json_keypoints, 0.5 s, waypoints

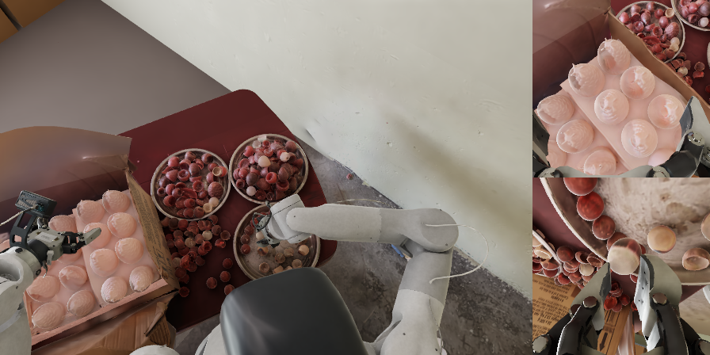R 362 13 85, 15 31 -94, -87 -41 -27, 23. L 360 439 342, 75 -30 -58, -39 -92 -2, 126. Camera 43 17 1169, 42 -3 -91, -9 -100 -1
{"right": {"points": [343.3, -23.5, 197.4, 380.2, 21.9, 90.5, 343.1, 4.5, 78.8]}, "left": {"points": [269.2, 475.1, 411.7, 331.3, 371.2, 340.4, 387.7, 506.1, 342.9]}}

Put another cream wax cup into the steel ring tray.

{"right": {"points": [342.8, -34.3, 173.8, 369.3, 3.9, 62.8, 351.8, -4.1, 57.6]}}
